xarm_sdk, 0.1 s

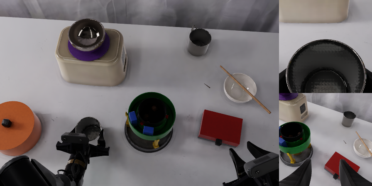R 187 -212 335, 79 33 -52, 42 -91 7, 36. L 293 192 63, 88 -5 -47, -5 -100 2, 82. Camera 5 6 981, 43 3 -90, 7 -100 0
right.set_servo_cartesian([187.2, -212.2, 335.3, 172.8, -58.5, 30.9])
right.set_gripper_position(309)
left.set_servo_cartesian([293.0, 192.3, 62.6, 178.1, -61.9, -1.3])
left.set_gripper_position(696)

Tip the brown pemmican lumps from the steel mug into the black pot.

right.set_gripper_position(317)
left.set_servo_cartesian([292.6, 195.6, 58.4, 179.2, -61.8, -1.8])
left.set_gripper_position(605)
